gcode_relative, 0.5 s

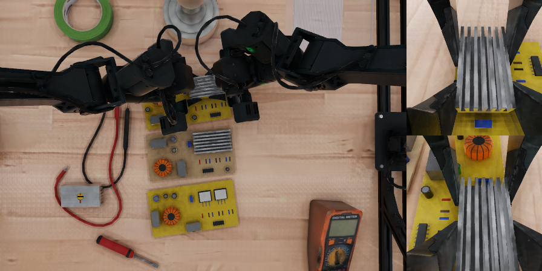R 122 -54 28, -12 69 -72, 99 16 -1, 44. L 116 -15 26, 11 -73 -68, -99 -16 1, 44. Camera -4 -11 704, 3 -4 -100, 1 -100 4

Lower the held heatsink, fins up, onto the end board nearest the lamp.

T1 G91 G1 X0.1 Y-0.2 Z-0.1 A0.1 B0.0 C0.1 S58.4
T2 G91 G1 X-0.1 Y0.0 Z-0.3 A0.0 B0.0 C0.0 S58.0
